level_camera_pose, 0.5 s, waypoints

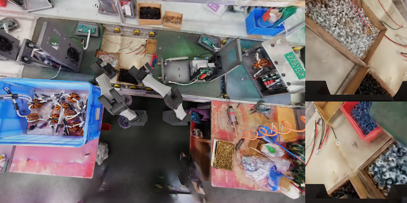R -85 830 341, 7 78 63, 65 44 -62, 36. L -285 826 350, 8 77 63, 74 -47 48, 42. Camera 898, 4 99 12, 100 -4 0
R479708335507578563565544438036 L429706338508577563574453548042

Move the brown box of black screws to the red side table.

R478712336507578563564544438036 L430710338508577563574453548043
